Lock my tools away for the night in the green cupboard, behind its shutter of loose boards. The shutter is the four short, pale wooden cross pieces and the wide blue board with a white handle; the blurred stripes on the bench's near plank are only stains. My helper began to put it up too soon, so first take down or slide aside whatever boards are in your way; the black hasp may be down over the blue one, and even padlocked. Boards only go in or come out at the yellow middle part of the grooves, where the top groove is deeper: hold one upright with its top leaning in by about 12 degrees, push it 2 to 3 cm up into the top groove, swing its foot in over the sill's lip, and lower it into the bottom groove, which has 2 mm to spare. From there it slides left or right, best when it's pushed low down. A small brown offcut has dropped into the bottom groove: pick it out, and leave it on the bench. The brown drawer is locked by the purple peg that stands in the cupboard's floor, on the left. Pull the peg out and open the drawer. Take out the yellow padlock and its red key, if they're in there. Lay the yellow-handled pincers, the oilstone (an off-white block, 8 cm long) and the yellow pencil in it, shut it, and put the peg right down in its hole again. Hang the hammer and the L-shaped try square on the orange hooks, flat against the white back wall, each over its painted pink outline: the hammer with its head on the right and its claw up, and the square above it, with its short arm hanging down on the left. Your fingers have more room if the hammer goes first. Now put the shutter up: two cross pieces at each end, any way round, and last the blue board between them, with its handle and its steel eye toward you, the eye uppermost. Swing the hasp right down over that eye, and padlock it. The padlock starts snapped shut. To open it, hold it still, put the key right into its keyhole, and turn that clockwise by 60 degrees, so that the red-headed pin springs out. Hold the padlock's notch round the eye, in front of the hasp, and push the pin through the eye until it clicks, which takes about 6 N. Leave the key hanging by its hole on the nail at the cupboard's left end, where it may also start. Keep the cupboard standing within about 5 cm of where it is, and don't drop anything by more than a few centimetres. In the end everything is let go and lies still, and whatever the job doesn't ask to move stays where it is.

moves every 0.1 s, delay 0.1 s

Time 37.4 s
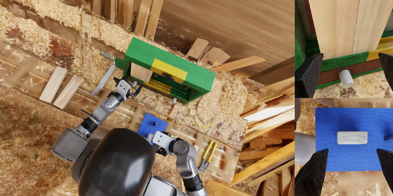C574 R538695249452586520541502591060e568650196 L519691316564523573576491436070e460677249

hold
hold
hold
hold
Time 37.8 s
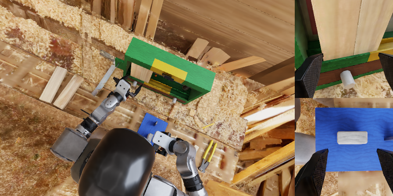C574 R538695249452586520541502591060e568650196 L518691316564523574577491436070e459677249

L498498498
L495498495
L496497495
L496498498500498500500
L496498501500497500500
L495499502500496501500
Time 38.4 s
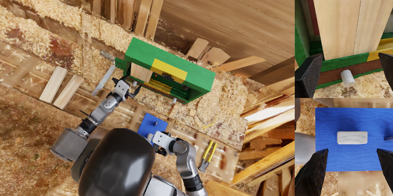C574 R538695249452586520541502591060e568650196 L517689316563522575577492437070e459677248

L494499502501496501500
L494499502501496501500
L494499502501496501500
L496498502501497500500
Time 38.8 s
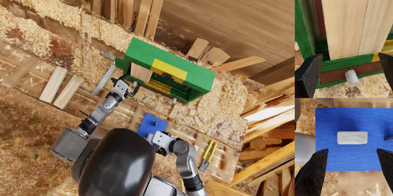C574 R538695249452586520541502591060e568650196 L516689317560521577580493440070e459677247

L497500501
hold
hold
L499502499
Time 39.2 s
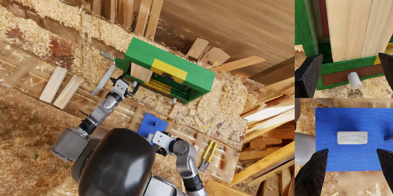C574 R538695249452586520541502591060e568650196 L515688317559520578581493441070e459677247

L499502499
hold
hold
hold
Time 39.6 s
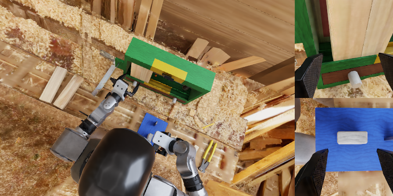C574 R538695249452586520541502591060e568650196 L515689317559521578581493442070e459677247

hold
L503500503
L506501507499501501500
L508501510
L508502511498502501500
L505502507
